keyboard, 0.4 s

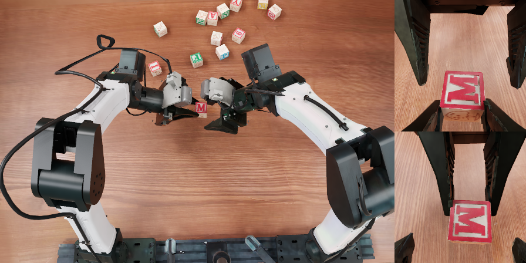R 9 777 305, -75 67 1, 6 5 100, 81. L -31 778 312, 90 44 -4, -3 -2 -100, 29. Camera 905, -3 95 31, 100 3 0

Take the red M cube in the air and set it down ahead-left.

R> d50 r17 s4 L> a43 r1 s1 i1 q5 x29
